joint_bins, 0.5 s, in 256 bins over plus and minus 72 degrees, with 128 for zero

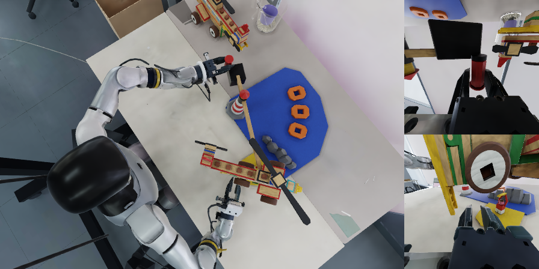R joints -8 -69 65 17 86 -64 36, 257 -213 75, 81 59 -1, 59 -80 -10, 15. L joints -86 46 -109 27 71 27 -10, 490 111 169, 95 -29 -12, 29 96 -1, 22. Camera 177 -135 900, 11 15 -98, 78 -63 0

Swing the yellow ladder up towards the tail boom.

122 130 129 127 126 134 123 48 128 128 128 128 128 128 128 0
